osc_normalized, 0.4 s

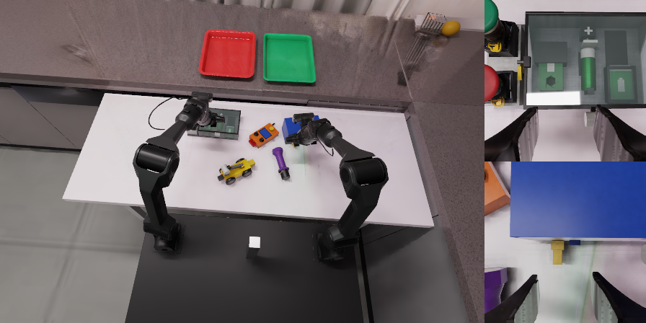R 400 -196 86, 36 7 -93, 20 -98 1, 41. L 434 192 134, 44 -3 -90, -5 -100 1, 44. Camera -179 37 995, 46 0 -89, 5 -100 2

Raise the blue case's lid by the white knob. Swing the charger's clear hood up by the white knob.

[0.066, -0.287, 0.090, 0.022, -0.095, -0.005, 0.20, -0.093, -0.150, -0.179, 0.003, 0.011, 0.005, 0.13]
